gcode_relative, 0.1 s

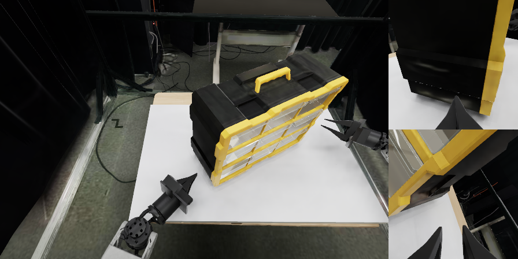R 586 -408 99, 59 79 -13, 58 -31 75, 21. L 392 63 84, 74 -67 -9, -67 -74 0, 0. Camera 159 59 640, 60 1 -80, 0 -100 -1

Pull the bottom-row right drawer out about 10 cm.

T1 G91 G1 X-10.1 Y15.2 Z0.0 A-2.6 B-2.8 C-2.0 S22.2
T2 G91 G1 X-5.2 Y4.3 Z1.7
